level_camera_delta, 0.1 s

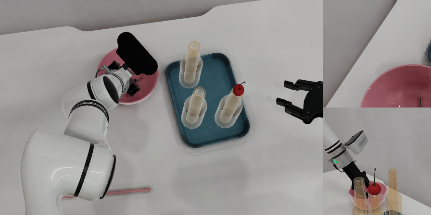R 259 839 306, -85 31 44, 46 0 89, 35. L -83 960 397, 8 87 48, 66 32 -68, 34. Camera 1033, 0 95 31, 100 0 0

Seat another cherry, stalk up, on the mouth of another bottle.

R500500500500500500499 L500512500500501501499
